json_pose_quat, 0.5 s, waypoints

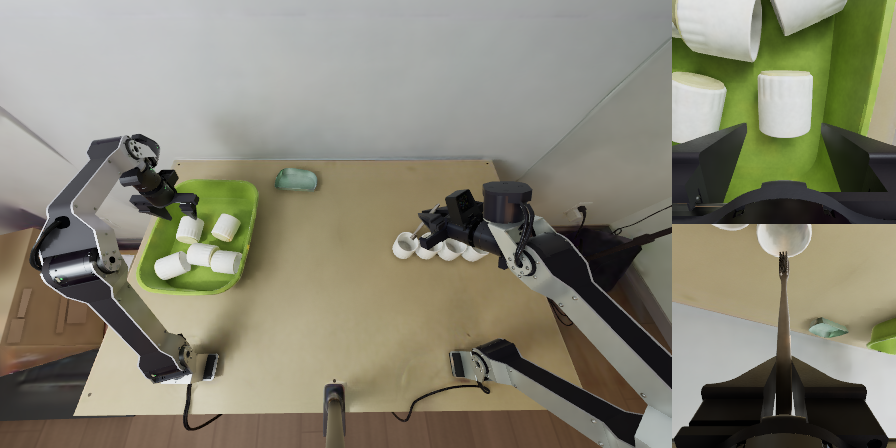R 314 -209 215, 64 41 -65, -54 84 0, 10. L 378 442 90, -8 -1 -100, -1 100 -1, 71. Camera 40 3 702, 46 -1 -89, -1 -100 1
{"right": {"position": [0.314, -0.209, 0.215], "rotation": [0.401, -0.256, 0.871, 0.119], "gripper": 0.010}, "left": {"position": [0.378, 0.442, 0.090], "rotation": [0.042, 0.004, -0.999, 0.003], "gripper": 0.071}}

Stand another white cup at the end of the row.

{"right": {"rotation": [0.401, -0.256, 0.871, 0.120], "gripper": 0.000}, "left": {"position": [0.376, 0.443, 0.036], "rotation": [0.044, 0.004, -0.999, 0.002], "gripper": 0.072}}
